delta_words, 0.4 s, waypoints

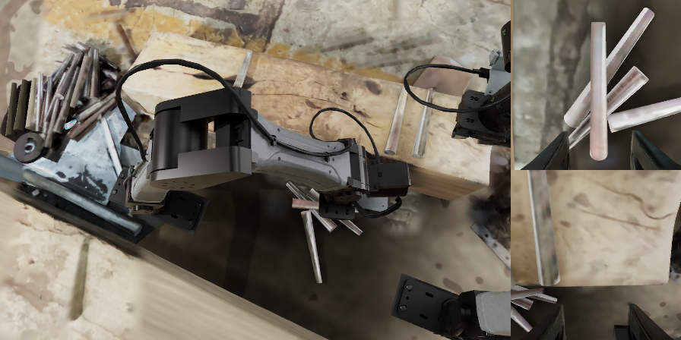R 323 608 212, 1 100 1, 95 0 -30, 42. L 99 746 121, 5 100 -2, -11 -2 -99, 41. Camera 862, -9 96 25, 100 10 0

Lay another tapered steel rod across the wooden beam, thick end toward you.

R right 0 open 1 L left 5 down 87 away 3 tipaway 0 open 1
